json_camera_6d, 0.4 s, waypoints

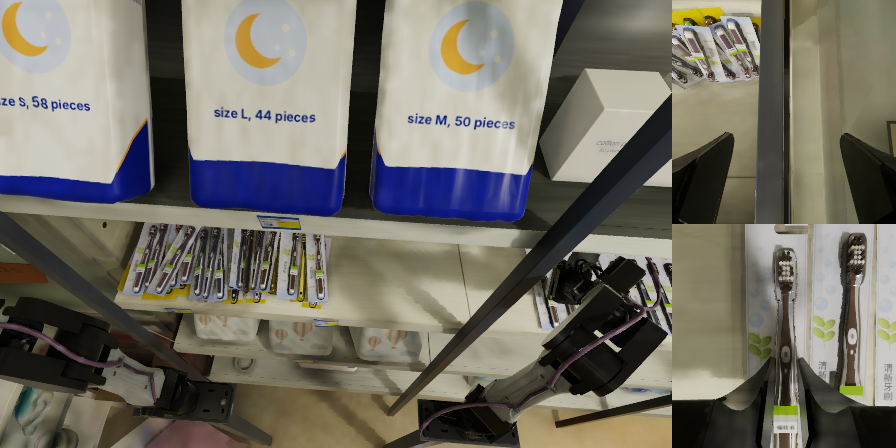R 548 157 963, 4 -21 98, 100 9 -2, 17. L -600 161 719, 2 8 100, -100 -7 3, 87. Camera 912, 2 -55 -84
{"right": {"position": [0.548, 0.157, 0.963], "rotation": [0.087, -0.973, -0.214, 0.995, 0.093, -0.019], "gripper": 0.017}, "left": {"position": [-0.600, 0.161, 0.719], "rotation": [-0.073, 0.994, -0.075, -0.997, -0.071, 0.029], "gripper": 0.087}}

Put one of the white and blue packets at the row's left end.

{"right": {"position": [0.550, 0.154, 0.971], "rotation": [0.070, -0.969, -0.236, 0.996, 0.081, -0.038], "gripper": 0.003}, "left": {"position": [-0.600, 0.161, 0.719], "rotation": [-0.073, 0.995, -0.075, -0.997, -0.071, 0.029], "gripper": 0.087}}
